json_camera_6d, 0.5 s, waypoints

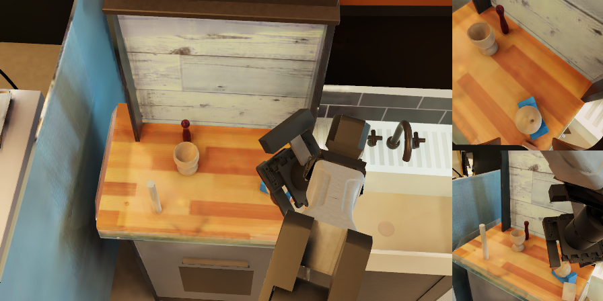R 114 70 1038, -41 -6 91, 77 -56 31, 66. Camera 1017, 0 -48 -88
{"arm": {"position": [0.114, 0.070, 1.038], "rotation": [-0.491, -0.828, -0.272, 0.768, -0.559, 0.313], "gripper": 0.066}}

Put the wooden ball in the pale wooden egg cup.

{"arm": {"position": [0.098, 0.065, 1.071], "rotation": [-0.496, -0.822, -0.278, 0.764, -0.566, 0.310], "gripper": 0.066}}
